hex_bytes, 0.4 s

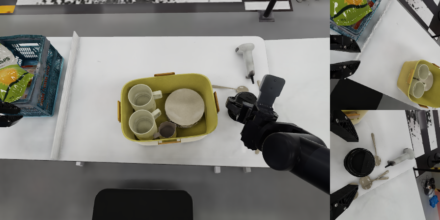R 258 709 278, 23 79 57, 93 0 -37, 97. L -499 603 217, 44 87 24, 47 1 -88, 20. Camera 845, -5 94 35, 100 5 0

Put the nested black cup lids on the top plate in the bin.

7A37DC88A800800800003800800800800800800CC1
